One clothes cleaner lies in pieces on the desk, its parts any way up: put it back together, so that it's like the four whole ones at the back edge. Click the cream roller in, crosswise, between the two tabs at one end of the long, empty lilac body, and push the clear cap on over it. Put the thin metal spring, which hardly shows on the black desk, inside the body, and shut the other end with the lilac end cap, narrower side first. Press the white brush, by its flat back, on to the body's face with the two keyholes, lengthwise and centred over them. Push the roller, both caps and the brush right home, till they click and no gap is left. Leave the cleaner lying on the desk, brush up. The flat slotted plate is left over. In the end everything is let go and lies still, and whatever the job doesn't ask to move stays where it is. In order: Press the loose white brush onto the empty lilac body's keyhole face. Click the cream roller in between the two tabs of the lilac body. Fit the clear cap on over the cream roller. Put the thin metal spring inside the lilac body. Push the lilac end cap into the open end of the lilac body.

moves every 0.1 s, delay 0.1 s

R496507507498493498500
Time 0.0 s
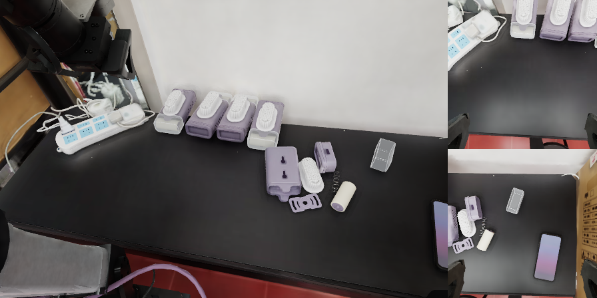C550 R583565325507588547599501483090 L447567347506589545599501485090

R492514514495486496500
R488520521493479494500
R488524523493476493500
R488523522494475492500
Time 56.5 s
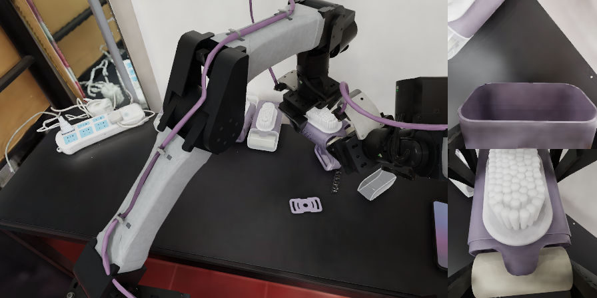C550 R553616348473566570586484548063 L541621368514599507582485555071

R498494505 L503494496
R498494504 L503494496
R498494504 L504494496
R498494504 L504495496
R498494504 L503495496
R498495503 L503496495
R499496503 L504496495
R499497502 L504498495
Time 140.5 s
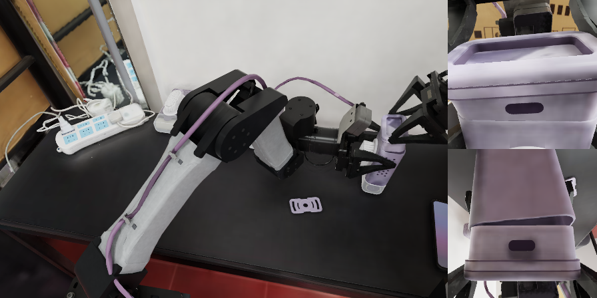C550 R570600343439578517464492407069 L576614340594492468468499405072

R501505499507500506490
R500503500506499505490
R499500502505499503490
R499499502504499503490
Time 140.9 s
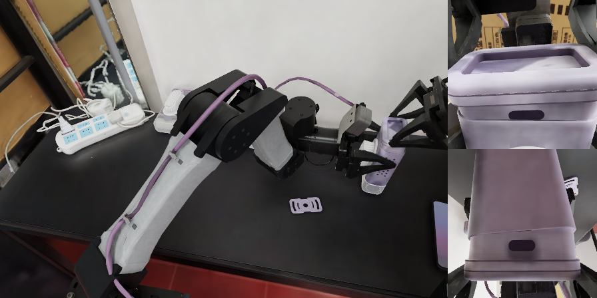C550 R570602343437575519464493407069 L576614340594492468468499405072

R499499501503500503490
R499499501503500503490
R499500501503500502490
hold
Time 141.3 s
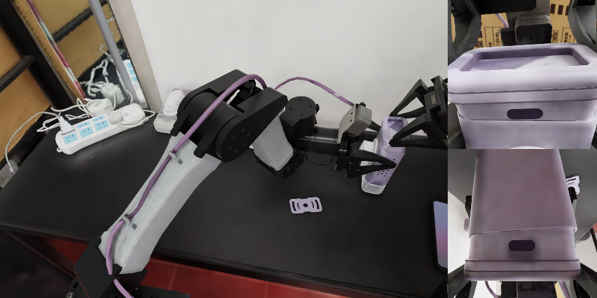C550 R571601343436574520465495407069 L576614340594492468468499405072

hold
R498499501
R498499501
hold
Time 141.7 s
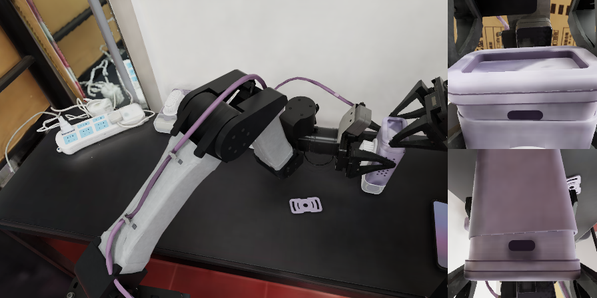C550 R571602343435573521465495407069 L576614340594492468468499405072

hold
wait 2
R501499499504500504490
R502499498507501507490
R501499497509500509490
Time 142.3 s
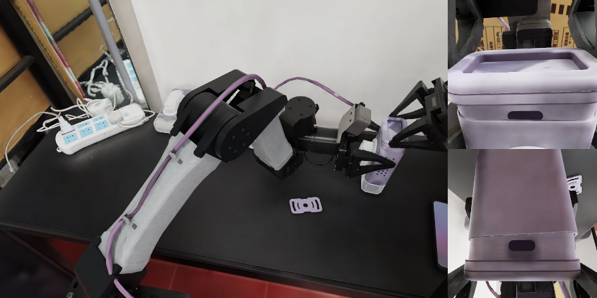C550 R571602343434572522464496407069 L576614340594492468468499405072

R501498497509500508490
R501500498507499504490
R500502499504500502490
R499505499
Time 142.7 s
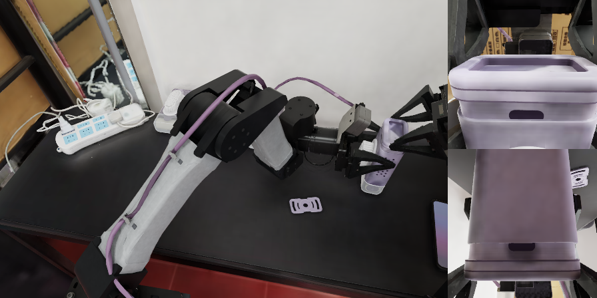C550 R571602342428564528464500407069 L576614340594492468468499405072

R498507500
R499508500500499499490
R499511500
R499513500
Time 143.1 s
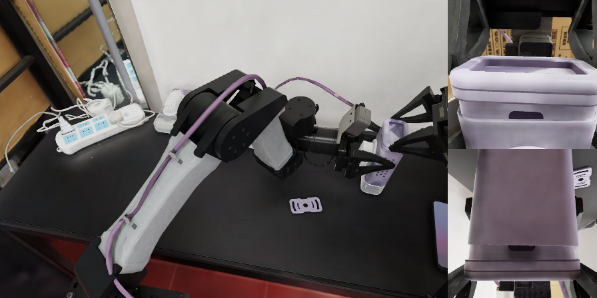C550 R571603342428563530464503407069 L576614340594492467467499406072

R499514500
R499513500497500498490
R499512500497499498490
R499512499496499498490
